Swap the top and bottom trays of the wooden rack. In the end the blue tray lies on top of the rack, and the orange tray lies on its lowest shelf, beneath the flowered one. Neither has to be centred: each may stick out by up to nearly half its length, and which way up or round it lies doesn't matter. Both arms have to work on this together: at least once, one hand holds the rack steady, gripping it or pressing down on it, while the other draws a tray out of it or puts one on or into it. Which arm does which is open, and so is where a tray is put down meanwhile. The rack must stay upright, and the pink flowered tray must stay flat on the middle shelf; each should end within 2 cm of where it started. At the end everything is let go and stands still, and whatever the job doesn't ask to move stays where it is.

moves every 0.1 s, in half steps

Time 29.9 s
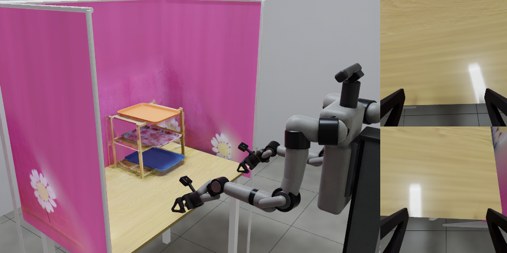C520 R573733726447566554557481580089e662680649 L491731619432564536561520577089e590680555

R495496491503494498460 L502492503501500502460
R489490483505490494460 L506488505504500502460
R477476460513476485460 L511466517510500507462
R470466445520466477480 L521458521513500507483
R466462440522462476500 L524452525515500509500
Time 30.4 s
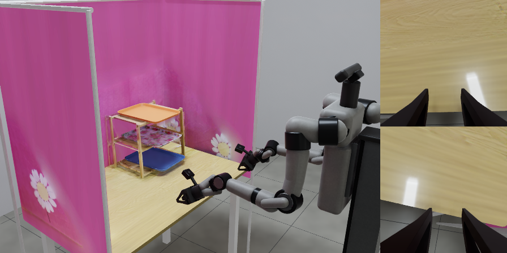C520 R568729716445568549539468587033e665678652 L492721623429557542560518578036e593682554

R468460449522462476500 L522450526516500508500e539518511
R469466450523462477500 L524450527516500508500e541518514
R468474449525464476500 L526452530518500507500
R470484448525464476500 L522452526515500509500
R467486447523462477500 L521448527516500511500
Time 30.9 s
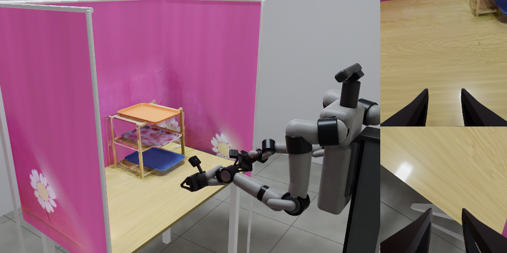C520 R560723699443570543500448586033e666671661 L496706631425544550560511580036e600685556

R469488453525464476500 L522448529517500509500
R470492455523464475500 L521448527517500509500e534510522
R468492452522464476500 L522448526515500509500e535510526
R466486456526464478500 L524450532516502508500
R465486454526464478500 L523448533517502509500
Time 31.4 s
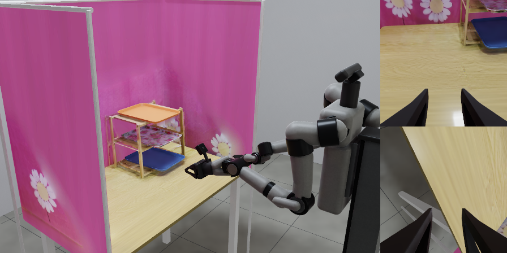C520 R553723685446575537460438568033e658660668 L501691639422529556559505580036e606686560

R461486446523464477500 L522448529517500509500
R461482452521468481500 L520452523515500509500
R463482458519470485500 L515458519513498507500e524504525
R472486474513480490500 L510474510508498504500e525504526
R481490485510488493500 L511486511
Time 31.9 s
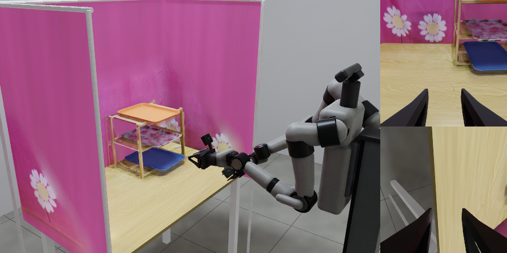C520 R547722674449578535437438547033e648652670 L504679644421517558559500581036e609687565

R487492493506494498500 L506498505
R492496493 L504504502
R496498498 L503506500
L503506500
R497498500 L503506500
L503504500
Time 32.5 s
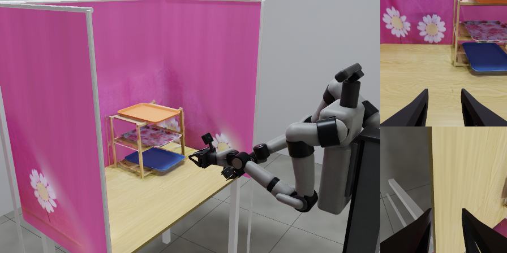C520 R546721673449578535436438545033e647651670 L505679644421517559559500580036e610687565

L503504500
hold
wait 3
B505499499
B509499499
B514498500
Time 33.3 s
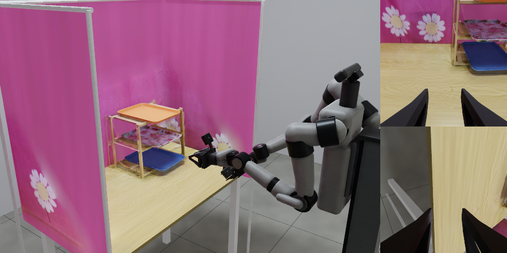C520 R545721674448578535436438545033e646651670 L504679645421517559559500580036e609687566

B517497500
B518496500
B518496500
B519496500
B519496500
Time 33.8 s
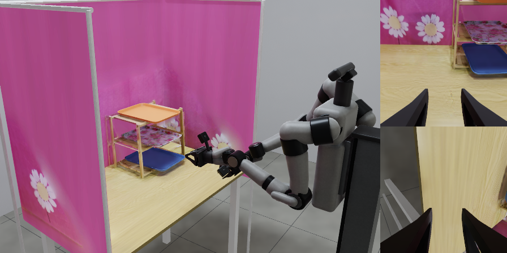C520 R541721678448578535436438545033e642651674 L500679649421517559559500580036e605687570

B519496500
B518496500
B518496500
B518496500
B518496500
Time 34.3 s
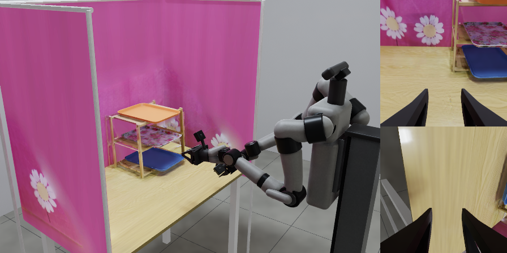C520 R537721683448578535436438545033e638651679 L496679653421517559560500580036e601687575

B518496500
B518496500
B519496500
B519496500
B519496500
